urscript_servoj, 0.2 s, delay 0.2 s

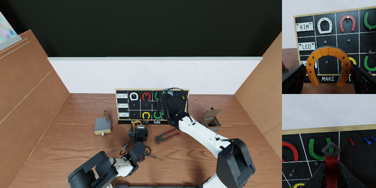R joints 32 96 74 -4 29 16, 469 -67 277, 93 -2 -37, -4 -100 -3, 16. L joints -48 86 17 67 -52 4, 314 106 196, 100 9 -1, 9 -99 -12, 61. Camera -44 65 849, 69 3 -72, 2 -100 -2
servoj([0.5584, 1.6719, 1.2928, -0.0615, 0.5078, 0.2742]) # right
rq_move(212) # right
servoj([-0.8435, 1.5008, 0.2894, 1.1696, -0.9131, 0.0779]) # left
rq_move(89) # left

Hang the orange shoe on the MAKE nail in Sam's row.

servoj([0.4027, 1.7148, 1.1617, 0.1513, 0.3495, 0.1592]) # right
rq_move(255) # right
servoj([-0.4929, 1.7754, 0.5055, 1.0437, -0.4663, -0.0698]) # left
rq_move(198) # left
